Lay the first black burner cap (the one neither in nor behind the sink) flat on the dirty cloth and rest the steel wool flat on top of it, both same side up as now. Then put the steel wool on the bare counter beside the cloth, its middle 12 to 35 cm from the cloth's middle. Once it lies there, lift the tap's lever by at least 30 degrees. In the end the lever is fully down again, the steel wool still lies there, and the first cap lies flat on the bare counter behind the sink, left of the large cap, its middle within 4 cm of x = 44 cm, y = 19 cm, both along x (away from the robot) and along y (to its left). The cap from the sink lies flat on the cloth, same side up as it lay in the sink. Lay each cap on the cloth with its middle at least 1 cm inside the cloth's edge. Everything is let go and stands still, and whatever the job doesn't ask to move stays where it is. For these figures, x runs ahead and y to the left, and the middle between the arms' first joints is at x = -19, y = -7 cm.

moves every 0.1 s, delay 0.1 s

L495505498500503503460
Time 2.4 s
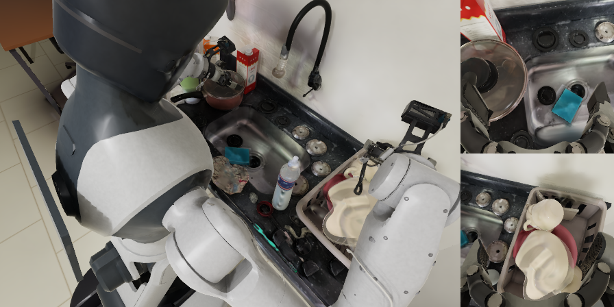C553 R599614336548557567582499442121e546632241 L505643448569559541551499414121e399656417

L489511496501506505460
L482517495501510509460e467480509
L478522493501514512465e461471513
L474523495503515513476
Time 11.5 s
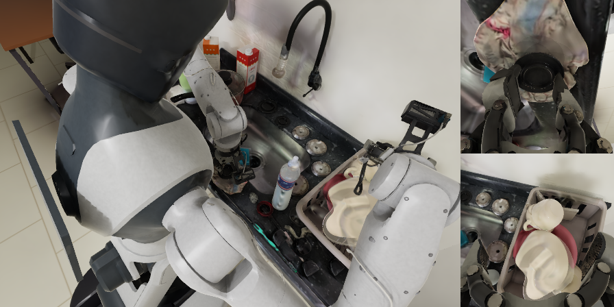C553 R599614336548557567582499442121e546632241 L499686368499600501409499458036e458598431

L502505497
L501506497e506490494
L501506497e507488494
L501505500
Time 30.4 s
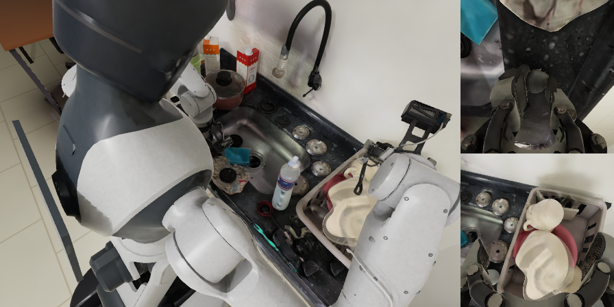C553 R599614336548557567582499442121e546632241 L477692399499600501430500428019e423591444

L496505501
L497504500
L498502499
hold
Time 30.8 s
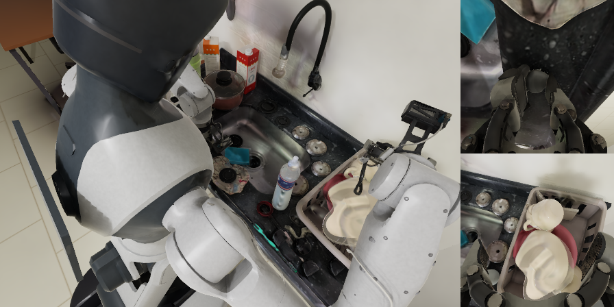C553 R599614336548557567582499442121e546632241 L476693399499600501430500428019e423591445

hold
R498502507500497497460 L499500499500500500534
R496503513500494494460 L499500499500500500534
R492509524499490491460e498493492 L500500500500500501523
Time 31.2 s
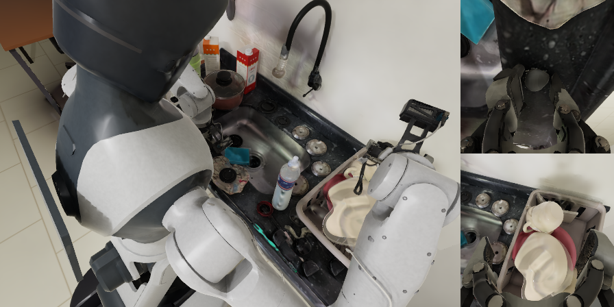C553 R599614338548555569583496445099e546632240 L476693399499600501430500428038e423591445

R489511531499487488460e499491492 L500501500500500501506
R492511518497492493461
R492510520498493494476 L502493499
R492508529499491490491 L503486497
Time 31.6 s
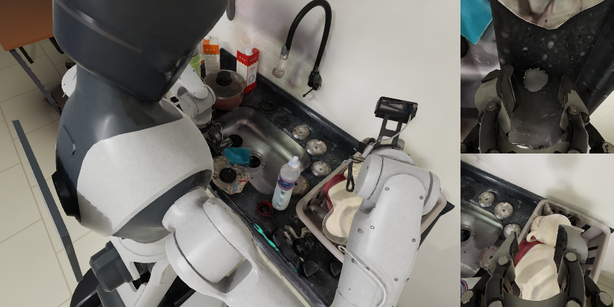C553 R596617347545549574589484457043e545631239 L475693399498600501430499428052e423591445

R490509528499491492500 L504486497
R489508528500490492500 L507488492
R489507532500489490500 L510487487
R491508527499491492500 L510489487
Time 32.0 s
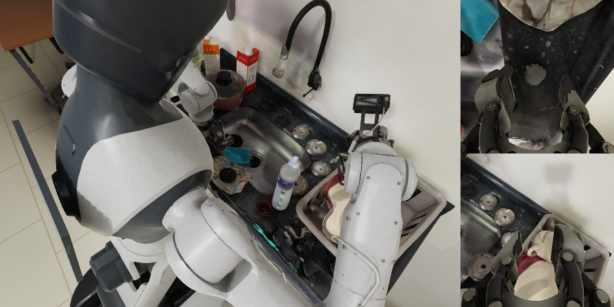C553 R592621359541544580591471469038e547633243 L477688397498600501431499428052e425589444

R490507528500491492500 L511494487501500500500
R490507532500490490500 L513497484
R490508528500491492500 L512499485
R490507529500490492500 L511500486500499501500
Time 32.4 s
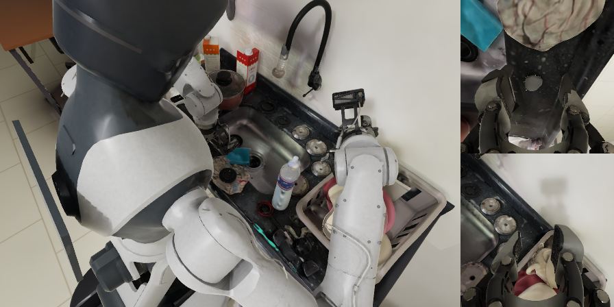C553 R588624370536540585589458482038e550637250 L482686391498600502431500428052e433589442

R490509532499489490500 L512500484
R491507526500491493500 L510500487
R491507526500490492500 L510501487501499501500
R491508530499488488500 L511501485
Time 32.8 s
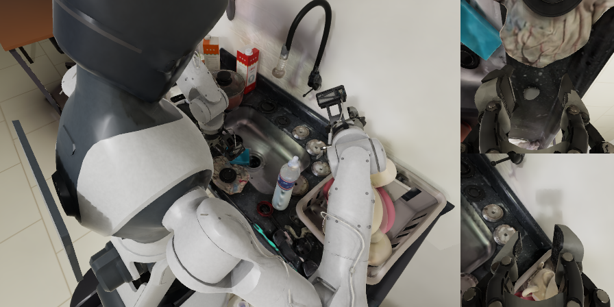C553 R585627381528536589584447495038e551640257 L486686386497600502432499427052e440589440

R492507522500492493500 L509500488
R493507522500492493500 L508500489501499501500
R492510528499488488500 L511501486501498502500
R490512532499486487500 L512501483500499502500
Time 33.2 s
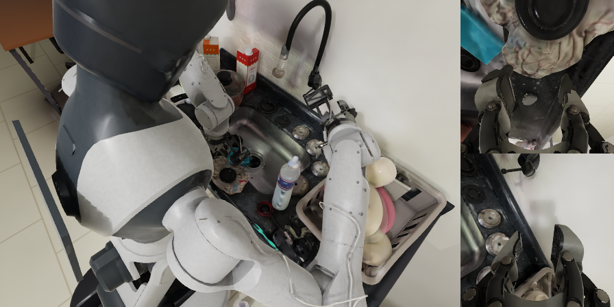C553 R582631391520533592575434507038e552642264 L490686381496600504433500425052e448590437

R491511530499486487500 L512500485501498501500
R492511528499486487500 L511500486e520496486
R493511526499486487500 L510500486501499501500e519495486
R494511524499486487500 L510500489
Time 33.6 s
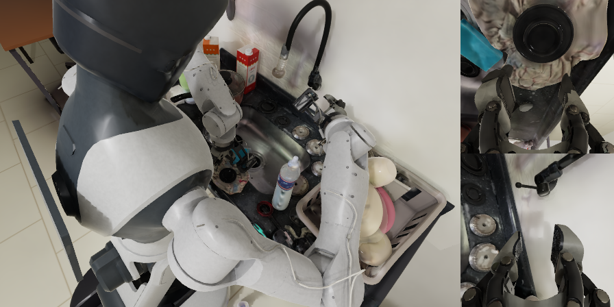C553 R578635403507531595557421522038e554642272 L495686374494600504435499424052e456591432

R494511523499487487500 L509500489501499501500
R495510521499487487500 L507501489
R495509519499486487500e511479516 L507501490
R498508517499486486500e511477515 L506500492e509495491
